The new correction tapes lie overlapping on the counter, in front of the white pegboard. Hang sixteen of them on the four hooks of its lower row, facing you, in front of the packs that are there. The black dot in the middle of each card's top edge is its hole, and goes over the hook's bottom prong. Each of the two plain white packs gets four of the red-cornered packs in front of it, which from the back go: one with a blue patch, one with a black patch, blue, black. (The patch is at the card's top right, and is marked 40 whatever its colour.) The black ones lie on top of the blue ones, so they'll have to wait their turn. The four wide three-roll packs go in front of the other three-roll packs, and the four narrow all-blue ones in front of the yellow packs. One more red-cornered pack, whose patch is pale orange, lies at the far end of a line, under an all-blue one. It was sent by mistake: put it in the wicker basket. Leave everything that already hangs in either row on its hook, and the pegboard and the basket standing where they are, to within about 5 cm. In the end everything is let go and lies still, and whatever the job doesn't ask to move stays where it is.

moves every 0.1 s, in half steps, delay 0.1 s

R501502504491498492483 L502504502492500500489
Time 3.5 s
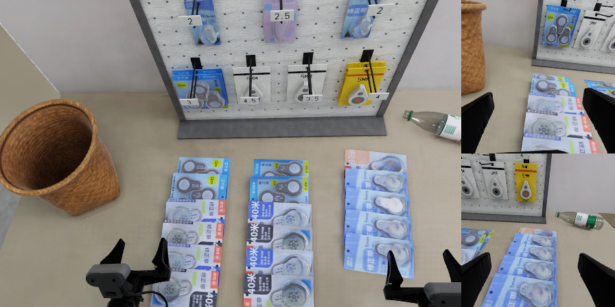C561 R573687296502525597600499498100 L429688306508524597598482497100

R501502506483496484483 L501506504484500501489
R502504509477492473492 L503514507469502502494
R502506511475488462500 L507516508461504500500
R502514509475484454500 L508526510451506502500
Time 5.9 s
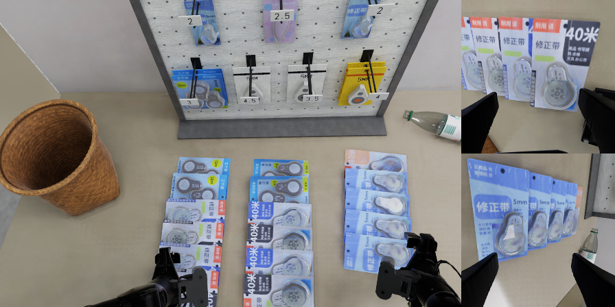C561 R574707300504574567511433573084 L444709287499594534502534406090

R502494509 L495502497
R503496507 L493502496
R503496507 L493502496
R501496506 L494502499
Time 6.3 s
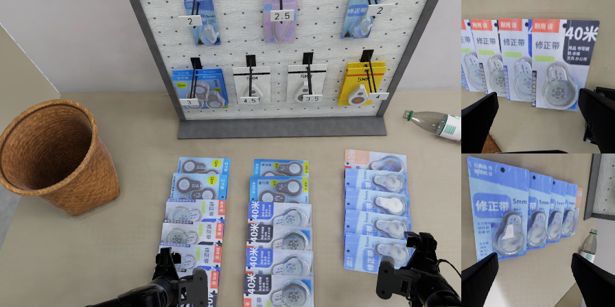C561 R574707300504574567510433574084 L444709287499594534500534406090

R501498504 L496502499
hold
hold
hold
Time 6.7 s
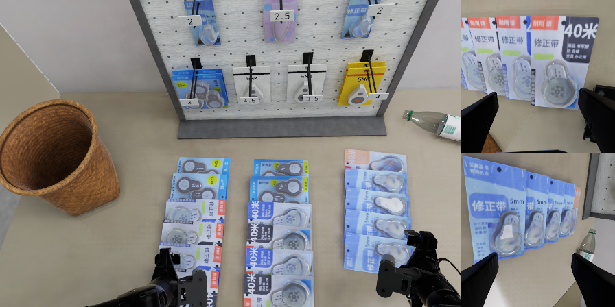C561 R574706301504574568510432573084 L443709287499594534499534406090

hold
R505520497487502501500 L507512497501496494500
R509540496473504500500 L512526492500494490500
R513564497459506501500 L514542491501500486500
R515580497450508504500 L519550490502506482500
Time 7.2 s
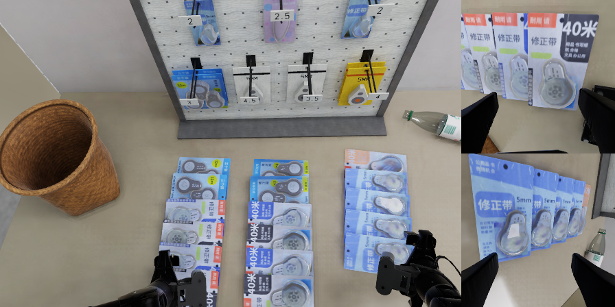C561 R575711301505580560512440579084 L443711286499594534501534406090

R515580499450506504500 L510556490504520489500
R510574502454504503500 L502558492505528495500
R505556505467502503500 L494552499498518518500
R503546503473500502500 L491544504490502539500
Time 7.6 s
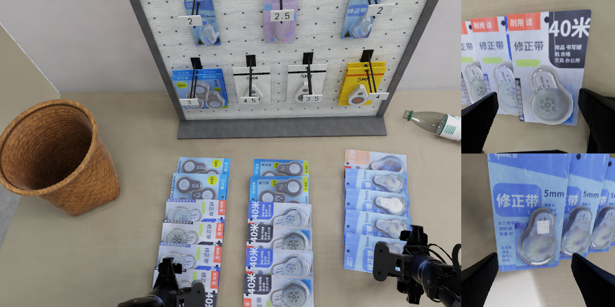C561 R577724301505594535517465592084 L442721285504593536492536407090

R502528502484500501500 L489536504484488548500
R500520500490500500500 L489530504483480543500
R498510498494500501500 L493522505487482530500
R498506498 L498518502490486518500
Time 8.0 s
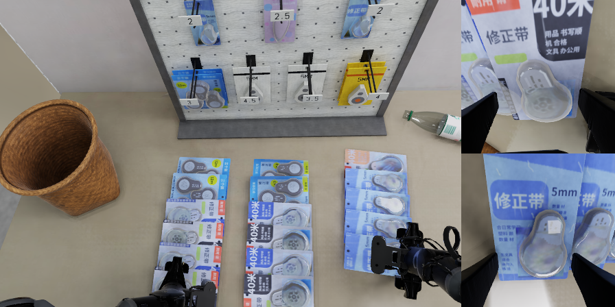C561 R577729302504596526518473595084 L439727285479594528485525404090

R498502498 L502510500494490507500
R499500496 L506506499498492502500
R499500496 L508504500
R499500496 L508502500
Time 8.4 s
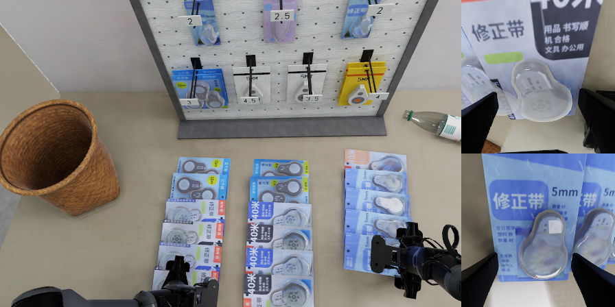C561 R578729302504597526518474595084 L437728285471592525487522403090

R499500496 L508502500
R499500496 L510502500
R499500496 L506502499
R499500496 L504502499
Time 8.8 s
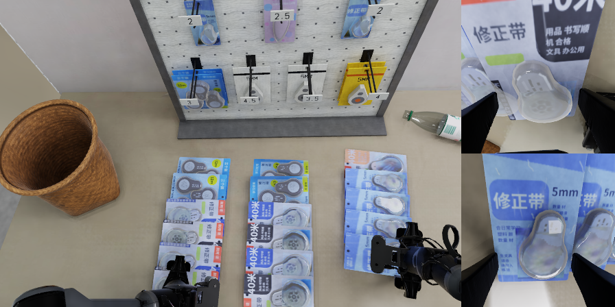C561 R577729302504597526518474595084 L438728286471593524488522403090

hold
hold
hold
hold
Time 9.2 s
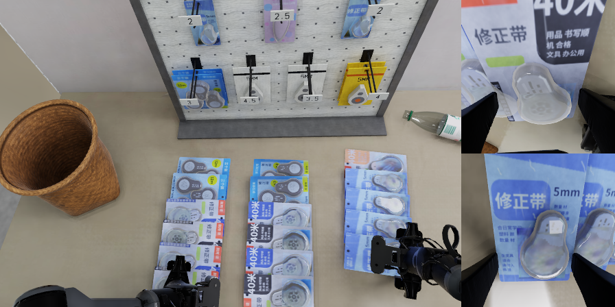C561 R577729301504597525518475595084 L438728285471593524489522403090

hold
hold
R500500500500500500460 L500500500500500502460
R500502500500500500460 L500500500500500502460
R500502500500500500460 L500502500500500502460
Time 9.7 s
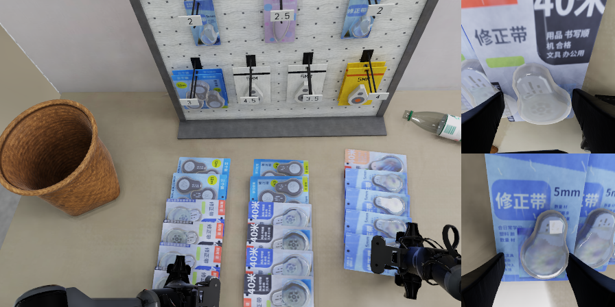C561 R577729301504597525518475595063 L438728285471593524489522403071

R500502500498500500460 L498502498498500502460
R500494500502500498460 L500494500502502492460
R500486500508500500460 L504486499506502483460
R502466502519500498490 L516468501515506458490
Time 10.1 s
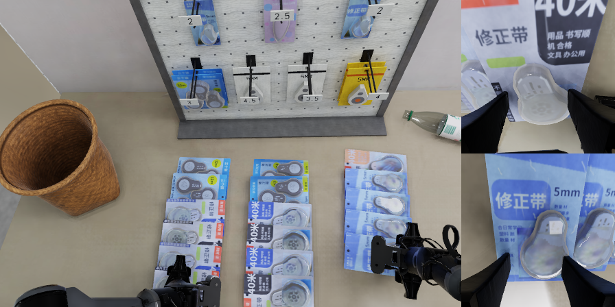C561 R578729302504597526518474595056 L439728286473593524490522403066

R500454500525500497490 L522454503523508441490
R496448511531506500490 L514444503517484448490
R491446525533514507490 L503442503508458463490
R486448544536522514490 L483446511501450486490
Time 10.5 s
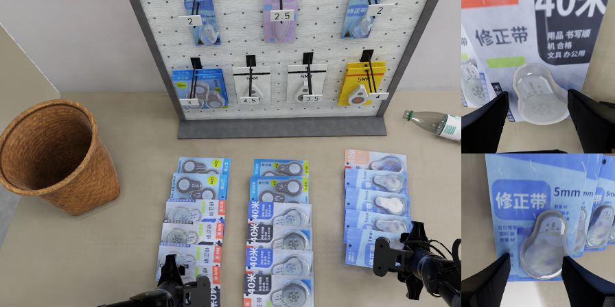C561 R577721303505592539518461590056 L443721286499594533502533406066

R481448561539528521490 L473448521500450500490
R477452577541536527490 L461458528500456508490
R477454589542540534490 L452468533497456512490
R474458601545544540490 L444480531494454511490
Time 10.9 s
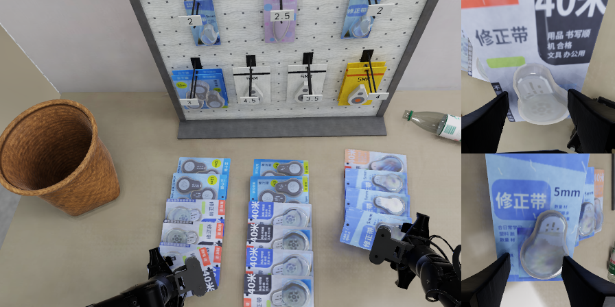C561 R574714311503584555535448578056 L439713290492594532529533410066

R473466605543544546490 L440488530490454510490
R471474606542546552490 L437498527486454509490
R469476608543544556490 L437502527482454506490
R466478609543542556490 L436506529481454504490
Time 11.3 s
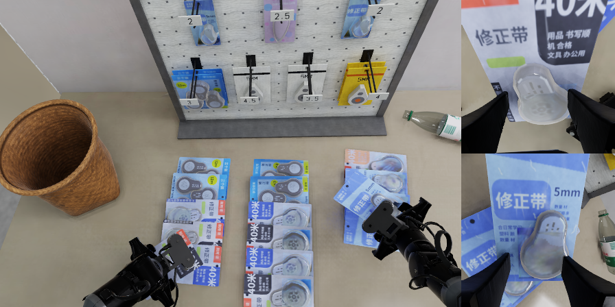C561 R570711326500571570565447554056 L429712294479595522553530420066

R468480612545544559490 L438508530480454500490
R470480610546544561490 L440512532480456498490
R473478607546542561490 L440512534482458496490
R476474601547536559490 L441514534481460494490
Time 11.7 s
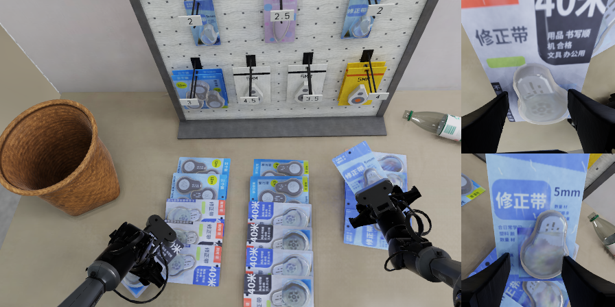C561 R564710343499555583589462526056 L418714298474596501573521435066

R479470598547532557490 L441514534483462492490
R485464589544528552490 L444516533482464490490
R489458581543524546490 L444516531482468490490
R499448563536516530490 L449516530484472490490
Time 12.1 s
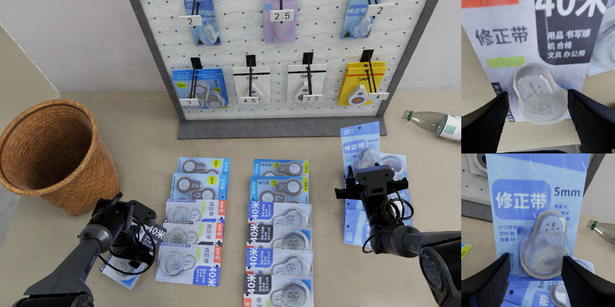C561 R561708358502536593599487503056 L408717304480597485588511453066

R508440551531510519490 L452516524481478492490
R511444535523506509490 L462514516481484492490
R511452525518506504490 L466512513483488494490
R511466517514504503490 L481504504489494496490
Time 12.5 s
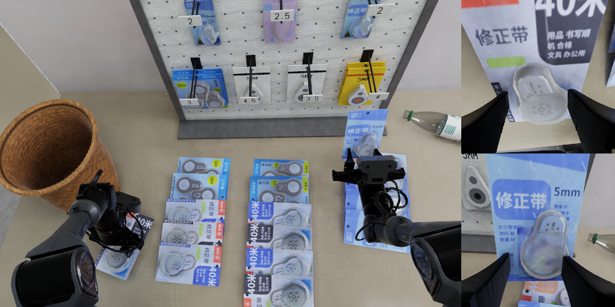C561 R561702365504524597600498497056 L401721309487596475594504465066

R508472510512504503490 L492500500492498498490
R509474508510504502490 L499496496
R509476508510504502490 L499496496
R507476508510502502490 L499494496
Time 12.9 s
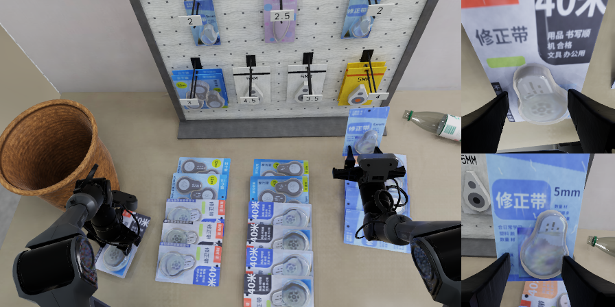C561 R561701366504523597600498496056 L399722309489595472595502468066

R505476507510502502490 L499494496
R505480505508502502490 L501496496
R503486505 L500496498
R503492503
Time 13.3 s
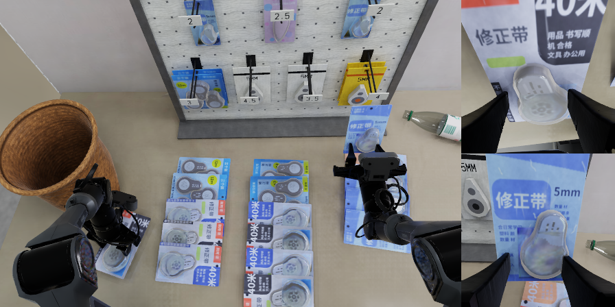C561 R561698366505520598600499495056 L399721309489595470594501467066

hold
hold
hold
hold
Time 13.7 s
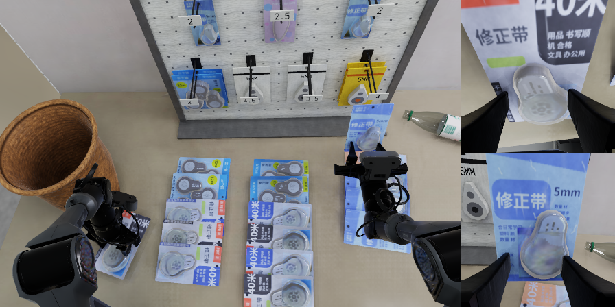C561 R562698367505519598600499495056 L399721309489595470594501467066

R503500507 L500506500
R505500513502502500490 L498512500500498498490
R506502520 L498524500
R501508523 L500536502
R501518523498502500490 L502542500
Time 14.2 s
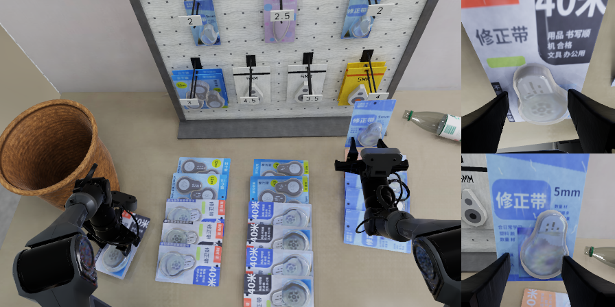C561 R563695369506516598600500494056 L399722309489595470595501467066

R499524522 L503544497
R502528521 L501540496
R502530521496500499490 L501536496
R502530521 L499528494
